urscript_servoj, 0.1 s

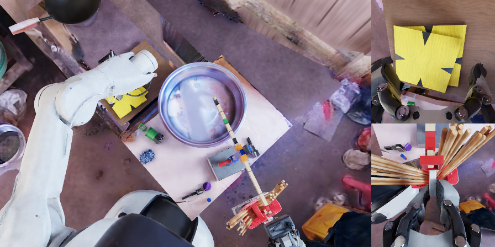R joints -33 23 22 -137 -16 -24 24, 291 -270 243, 40 53 -75, 82 -57 2, 11. L joints -8 -66 59 -53 -131 56 14, 472 418 52, -11 37 -92, 96 -19 -19, 115. Camera 236 -1 1176, 19 12 -97, 51 -86 0
servoj([-0.5830, 0.4045, 0.3780, -2.3841, -0.2752, -0.4195, 0.4146]) # right
rq_move(232) # right
servoj([-0.1410, -1.1513, 1.0304, -0.9238, -2.2886, 0.9821, 0.2524]) # left
rq_move(10) # left

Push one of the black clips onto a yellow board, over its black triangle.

servoj([-0.5839, 0.3545, 0.4009, -2.3874, -0.2556, -0.3831, 0.4561]) # right
rq_move(255) # right
